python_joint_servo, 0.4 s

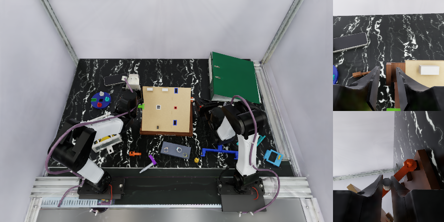R joints 19 120 28 83 7 94, 418 -140 85, 97 22 -14, -15 2 -99, 12. L joints -28 90 40 38 -26 -5, 421 164 168, 98 -3 -19, -3 -100 0, 28. Camera -178 10 968, 51 1 -86, 0 -100 -1
right.servo_j([0.338, 2.089, 0.488, 1.450, 0.115, 1.643])
right.gripper.move(0.012)
left.servo_j([-0.491, 1.570, 0.697, 0.657, -0.455, -0.087])
left.gripper.move(0.028)

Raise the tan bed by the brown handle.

right.servo_j([0.345, 2.088, 0.488, 1.442, 0.125, 1.642])
right.gripper.move(0.000)
left.servo_j([-0.512, 1.529, 0.686, 0.631, -0.473, -0.090])
left.gripper.move(0.032)
